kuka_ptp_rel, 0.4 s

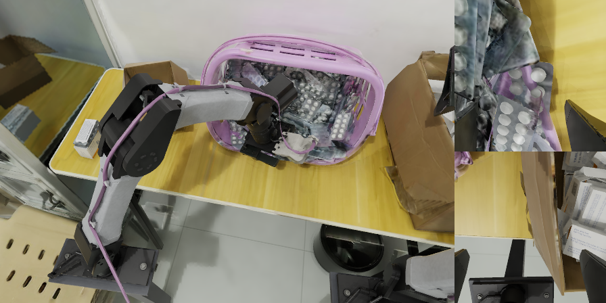R joints -12 85 110 -87 -4 -9, 276 -359 313, 47 -2 -88, -3 -100 0, 87. L joints -45 123 94 -42 10 69, 337 -22 40, 9 -34 -93, -89 39 -23, 64. Camera -121 17 716, 54 7 -84, 12 -99 0

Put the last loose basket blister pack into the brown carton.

L: PTP_REL {A1 -0.01, A2 0.44, A3 1.44, A4 -0.79, A5 0.23, A6 -0.08}
L: GRIP(64.2)
